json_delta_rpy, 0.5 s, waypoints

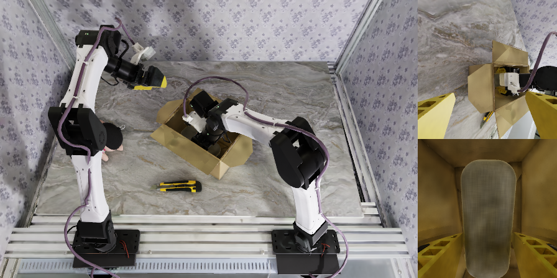R 321 7 71, 15 25 -96, 78 -62 -4, 63. L 438 162 233, 5 -73 -68, -45 -62 64, 92. Camera -164 -9 923, 51 0 -86, 0 -100 0

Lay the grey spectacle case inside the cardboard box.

{"right": {"position": {"x": -8.5, "y": -5.1, "z": -30.7}, "rotation": {"roll": -3.9, "pitch": 0.9, "yaw": 1.4}, "grip": 0.56}, "left": {"position": {"x": 0.5, "y": -0.2, "z": 1.5}, "rotation": {"roll": -0.1, "pitch": -0.3, "yaw": 0.0}, "grip": 1.00}}
